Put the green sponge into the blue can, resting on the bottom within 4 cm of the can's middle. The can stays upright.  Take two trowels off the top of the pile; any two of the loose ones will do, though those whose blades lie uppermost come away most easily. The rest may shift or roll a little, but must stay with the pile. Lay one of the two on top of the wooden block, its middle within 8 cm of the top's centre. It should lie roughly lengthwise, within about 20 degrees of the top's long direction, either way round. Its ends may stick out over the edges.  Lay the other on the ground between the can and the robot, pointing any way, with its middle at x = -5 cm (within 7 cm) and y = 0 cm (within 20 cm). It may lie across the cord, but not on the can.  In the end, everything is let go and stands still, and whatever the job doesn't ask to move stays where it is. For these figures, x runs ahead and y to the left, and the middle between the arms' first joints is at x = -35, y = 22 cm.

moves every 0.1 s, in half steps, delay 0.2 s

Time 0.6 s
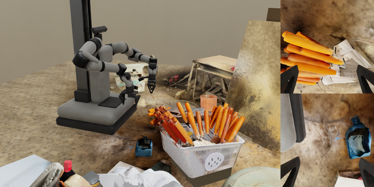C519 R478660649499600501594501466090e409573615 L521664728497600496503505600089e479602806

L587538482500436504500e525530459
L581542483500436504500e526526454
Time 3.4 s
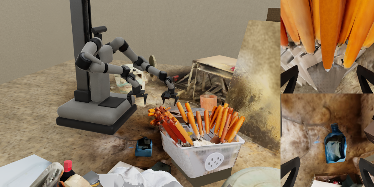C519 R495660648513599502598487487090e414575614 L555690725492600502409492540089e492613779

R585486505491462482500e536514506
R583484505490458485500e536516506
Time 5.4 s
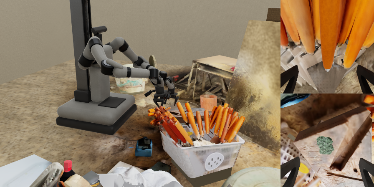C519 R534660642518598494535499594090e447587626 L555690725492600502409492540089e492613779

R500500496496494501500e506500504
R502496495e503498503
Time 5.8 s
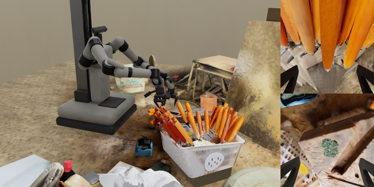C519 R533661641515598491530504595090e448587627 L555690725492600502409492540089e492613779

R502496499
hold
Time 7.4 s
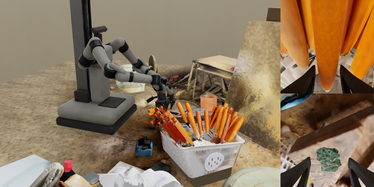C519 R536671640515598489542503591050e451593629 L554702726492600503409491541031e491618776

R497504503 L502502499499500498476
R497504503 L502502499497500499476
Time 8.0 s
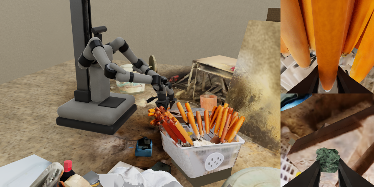C519 R535671641515598491542502591024e449593628 L554701726493600503409492541025e491616777

R419406483496504500500 L513362506
R456434484 L507416508e511444519
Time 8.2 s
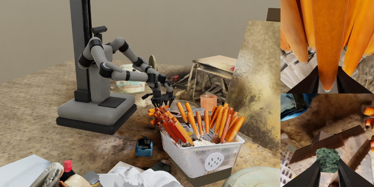C519 R526667647514599493540501592024e442589623 L553693725492600502409492541025e491613780

R486476490 L500472506e508472504
R495504493 L495500504
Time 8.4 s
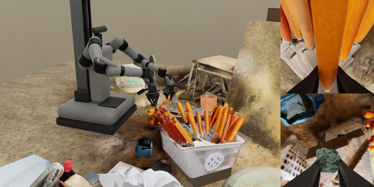C519 R519657645515598492541501591024e436582620 L555680725494600502409494541025e492607783

R495506498 L494506507
R495506498 L498502505
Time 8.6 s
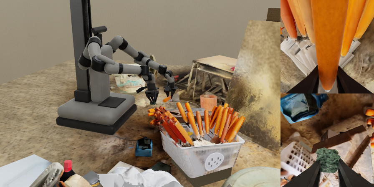C519 R519655644516598491542502591024e434580619 L555677724494600502409494542025e493604783

R495504498 L498500505
R497504497 L500498504
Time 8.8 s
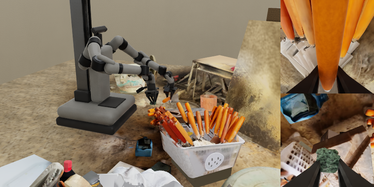C519 R519655644516598491542502591024e434580619 L554678725493600502409493542025e493604783

hold
hold
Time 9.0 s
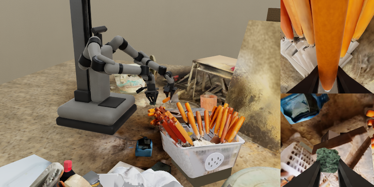C519 R518655643515598490542502591024e434580619 L554678725493600502409493542025e493604783

hold
hold
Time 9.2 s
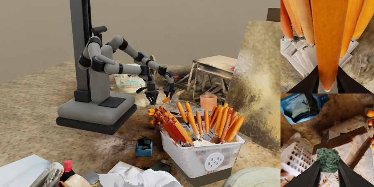C519 R518656643515598490542503591024e434580619 L554678725493600502409493541025e493604784

R492518490 L503490480500508496490
R486536480499498498500 L506482459499518492490
R483546477 L509474437498526488490
R480546475 L509470422496530484490
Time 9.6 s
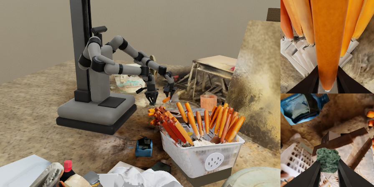C519 R518657643515598490542502591024e433581619 L555678725494600503410494543025e493604783

R487532481501498497500 L506476436498526488490e516480473
R489532483 L508476435497526486490e516478473
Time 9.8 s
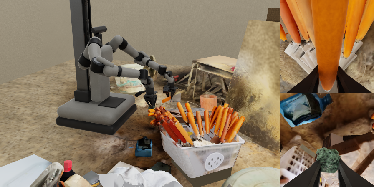C519 R516662640516598490542503591024e432583618 L555675719498600503414497551025e494603781

R487538477501496497500 L513470431496528484490
R489534481 L511474438495524487490
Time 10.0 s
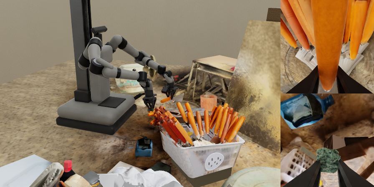C519 R515666639516598490541502591024e431584618 L555674713502600502419500559025e495602779

R485534478499498498500 L510476434495524487490
R485534478500496496500 L509478433497528486490
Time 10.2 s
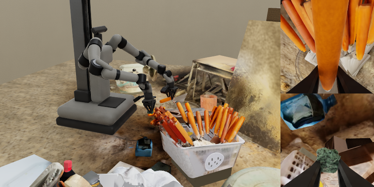C519 R514670637517598491541501591024e430585617 L556671707507600501425505566025e497601776

R487530481 L507480438497526486490
R487532481 L505476432497526486490
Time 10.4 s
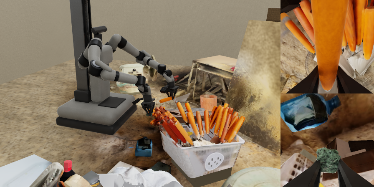C519 R512673635518598491540501592024e429587617 L557669701511599499430508571025e497600774

R488536479499496498500 L506476431498528484490
R489532481 L504480437497524486490
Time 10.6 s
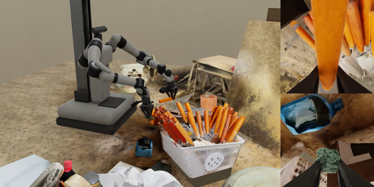C519 R511676633518598491539501592024e428588616 L557667695515599497437512577025e498600771

R488534479 L502478431495526487490
R488536479500498496500 L504478430497528486490
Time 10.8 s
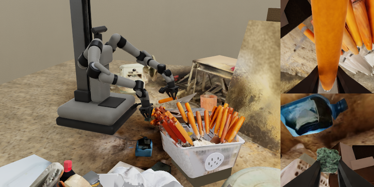C519 R509680631518598491538501592024e428590616 L558665690519598495445515582025e499600768

R489534483 L500480436498524488490
R489534483501498497500 L498478430495526487490
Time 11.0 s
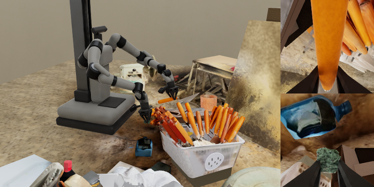C519 R508684629519598491538501593024e427591616 L558664684522597493452518586025e499600765

R492538479 L502478427496530484490
R494532483501496497500 L500480436498524488490
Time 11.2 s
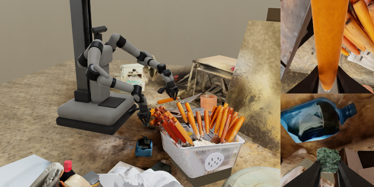C519 R506687627519598491538501593024e426593616 L558662678525596490460520590025e500600762

R493534488 L498478430496524489490
R497536486 L499476423494530485490
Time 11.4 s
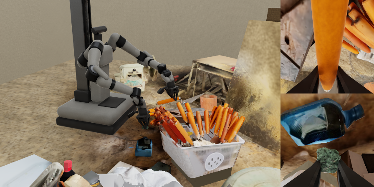C519 R505691624519598491538501593024e426594616 L559660672529595487470522593025e500599758

R497534486501498497500 L497480435496526489490
R497532493 L495478436498524488490
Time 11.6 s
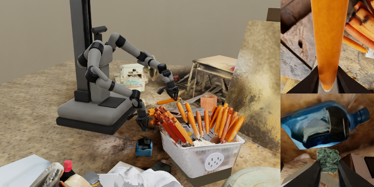C519 R504695622520598491537501593023e426596616 L559659666531594483478524595025e501599755

R502530493500496496500 L500480438498522488490
R502528493 L499480441496520489490
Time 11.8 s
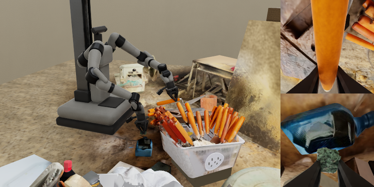C519 R502699620520598491537501593023e426598617 L558657661533592480488525596025e501598751

R501522497 L497480452495516491490
R506518500 L501486461495514493490
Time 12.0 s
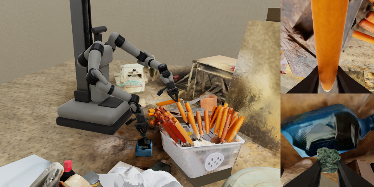C519 R502702619521597490536502593023e426600617 L559657656535591478495525597025e501597747

R508516499 L503494467497514493490
R507516502502498495500 L500498470498512494490
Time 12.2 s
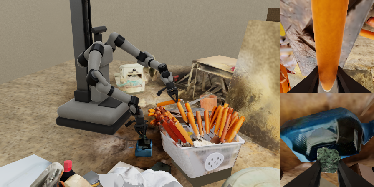C519 R501705619520597491536502593023e426601618 L558655652536590475501527596025e501597744

R507512502 L496496472498510494490
R506508500 L497494475496508495490
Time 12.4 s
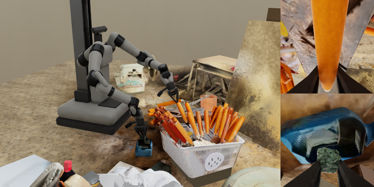C519 R502706618521597491536501593023e426603618 L559656650536589474505526596025e500596742

R509506501 L499494479497508497490
R510506503 L499496481499508496490
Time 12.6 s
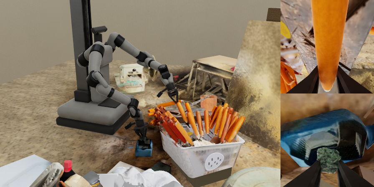C519 R501708618522597491536501593023e427604618 L559656648537589472508527596025e500596741

R507506502 L499494481499506496490
R505506502 L498492477497506497490
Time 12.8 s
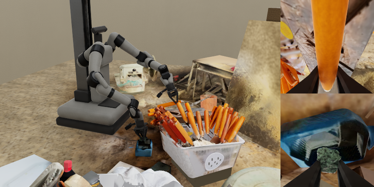C519 R502709618522597491536501593023e427604619 L559657647537588471510527596025e500596740

R507504502 L497494480497506497490
R507500502 L500494487
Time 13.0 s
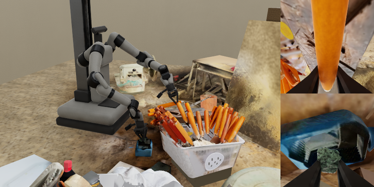C519 R501710618522597491536501593023e427605619 L559657646537588471512527596025e500596739

R508498504 L499494492
R509496501 L499494492
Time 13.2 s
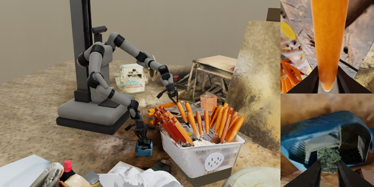C519 R501710618522597491536501593023e427605619 L559657645538588470513527595025e500596738

R509496501 L499494492
R507496502 L499494492
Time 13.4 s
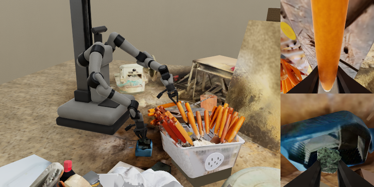C519 R501710618522597491536501593023e427605619 L559657645538588470513527595025e500596738

R503498503 L500494494
R503498501 L500496496
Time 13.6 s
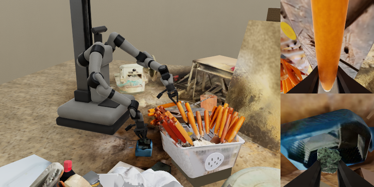C519 R502710618522597491535500593023e427605619 L559657645538587470514527595025e500596738

hold
hold
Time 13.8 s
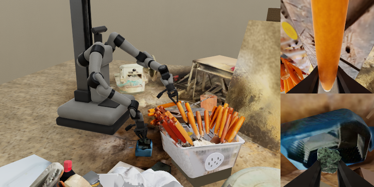C519 R502710618523597491535500594023e427605619 L558656644538587469514528595025e500596738

hold
hold
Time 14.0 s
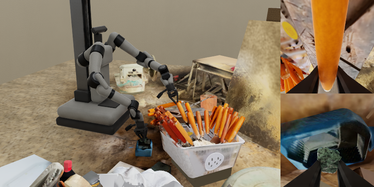C519 R502710618523597492535500594023e428606619 L559656644538587469514528595025e500596738

R504530499 L500516500
R505560496 L500532500
R499568503 L496538501
R495548510 L494534502
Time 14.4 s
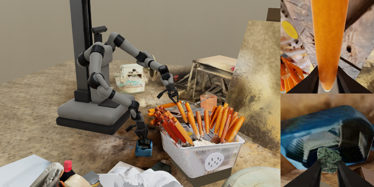C519 R504713616524597491535500594023e429608621 L559657644539587469515528595025e499596737

R501526508 L494530502
R504512499 L496522501
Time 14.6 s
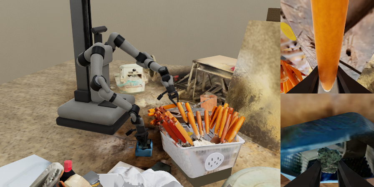C519 R503719617523597491535500594023e431612623 L559660644538587469514528595025e499597737

R502510495 L493516498
R499508498500500500522 L494512500501500502522
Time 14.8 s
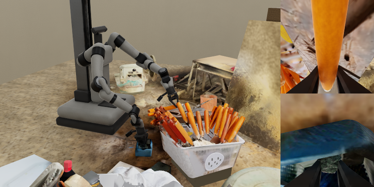C519 R503721618523597492535500594023e432613624 L559662644538587469514528595025e499598736

R498504501500500500522 L496508500501500502522
R498502501500500500513 L496508501500500500519
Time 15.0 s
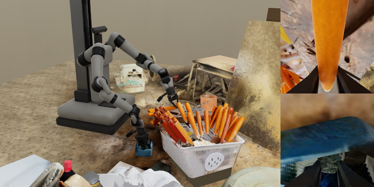C519 R504722617523597492535500594027e432614624 L559663644538587469514528595025e499599736

L497508503
L498510505
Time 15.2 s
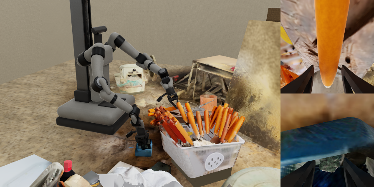C519 R504722617523597492535500594043e432614625 L559663644538587468514528595043e499599736

L499506503
L499504503
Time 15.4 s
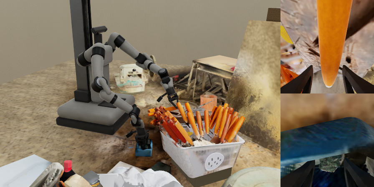C519 R504722617523597492535500594044e432614625 L559663644538587468514529595045e499599736

R498478501 L491484510
R494454500 L481462518
R491434499 L482468543502490506500
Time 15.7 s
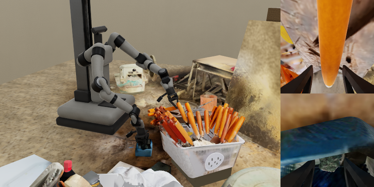C519 R504722618524597492534499594044e432614624 L558662644538587468515529595045e499599737

R490420478 L488480564503482509500
R489426481497502503500 L489494568504480511500
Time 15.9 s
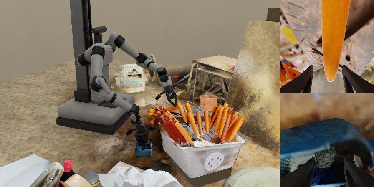C519 R503718621524597495534497594044e430611622 L555658645538587467514529595045e500598741

R476438477 L492510571503478514500
R466446472 L491520574501478515500
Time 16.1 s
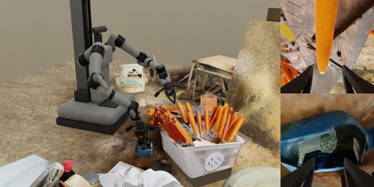C519 R502710619524597494534498594044e427606619 L554656651537588470507529595045e500598748

R458448462498500505500 L490532581504476516500
R457450460 L490536583504476516500
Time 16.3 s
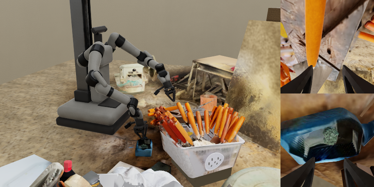C519 R500705618523597494534498594044e425601617 L554655656536589472499530595045e501598753

R458452462501500504500 L488530577502476516500
R455456465 L488530577502476516500
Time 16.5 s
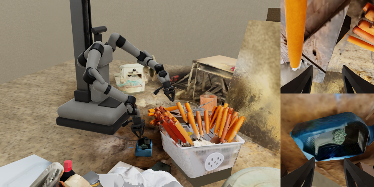C519 R496700614522597493534499594044e421597615 L553658664533591476490529595045e500599759

R454456462 L488532577504476516500
R454456464501500504500 L489532579504476516500
